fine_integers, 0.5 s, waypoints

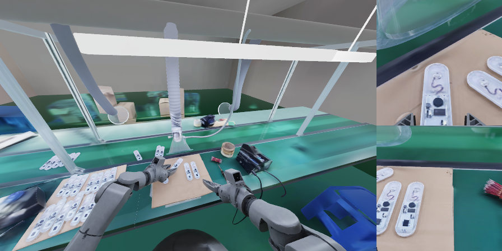R 403 -127 106, 79 25 -57, 30 -95 0, 119. L 523 123 38, 70 -42 -58, -51 -86 1, 46. Base. Camera 44 25 640, 87 -1 -49, 0 -100 1
40321,-12693,10627,-26307,-4059,-13851,11893,52273,12310,3783,25022,-6799,12821,4575,0,0,0

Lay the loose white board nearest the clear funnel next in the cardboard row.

40322,-12797,10727,-26290,-4019,-13931,11893,53272,12106,2383,25136,-6766,12933,4606,-68,0,8
